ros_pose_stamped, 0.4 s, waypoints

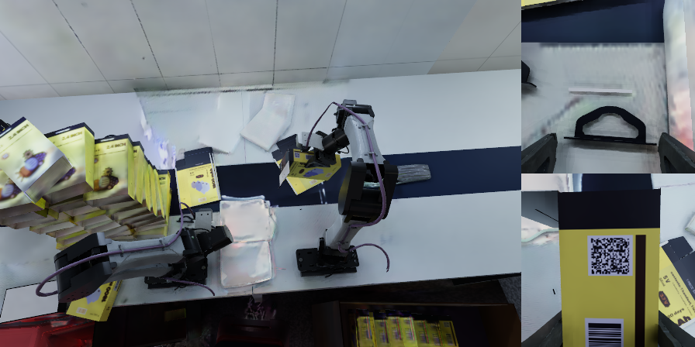R 297 -207 190, 3 56 -83, 100 -8 -1, 44. L 126 152 21, 54 1 -84, 1 -100 -1, 67. Camera -145 -22 968, 46 -3 -89, -8 -100 -1
right_pose: {position: {x: 0.2968, y: -0.2074, z: 0.1898}, orientation: {x: -0.703, y: -0.647, z: -0.211, w: 0.205}}
right_gripper: {position: 0.0440}
left_pose: {position: {x: 0.1263, y: 0.1516, z: 0.0206}, orientation: {x: -0.960, y: -0.003, z: -0.280, w: 0.004}}
left_gripper: {position: 0.0671}

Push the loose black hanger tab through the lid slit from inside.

right_pose: {position: {x: 0.2966, y: -0.2074, z: 0.1900}, orientation: {x: -0.703, y: -0.647, z: -0.211, w: 0.205}}
right_gripper: {position: 0.0334}
left_pose: {position: {x: 0.1273, y: 0.1496, z: 0.0159}, orientation: {x: -0.960, y: -0.006, z: -0.281, w: 0.004}}
left_gripper: {position: 0.0679}
